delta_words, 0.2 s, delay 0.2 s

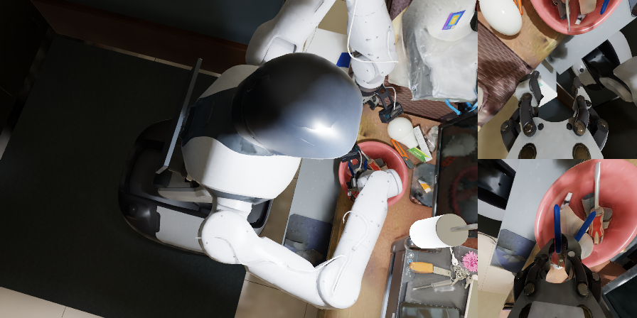R 392 1303 266, 3 96 27, 94 -11 31, 12. L 388 1201 478, 11 98 -17, -82 0 -58, 59. Camera 1393, 0 97 25, 100 0 0

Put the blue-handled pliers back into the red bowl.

R left 3 down 24 away 5 ccw 1 tipleft 1 open 15 L right 1 up 1 near 2 tipaway 0 open 1
